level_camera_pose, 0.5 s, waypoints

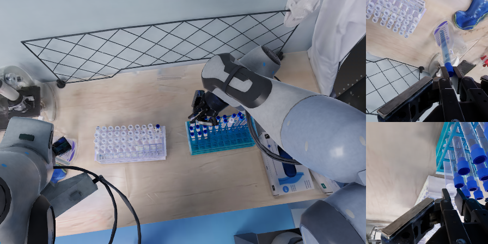R 34 855 309, -54 82 -20, 36 1 -93, 15. L -310 606 130, -26 90 34, -81 0 -59, 12. Camera 979, 0 94 33, 100 0 0
R509714327446582480536501407015 L422652283474590534419500441012

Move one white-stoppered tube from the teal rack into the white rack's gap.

R509700327446582480536500407000 L422652283475590534419500441000
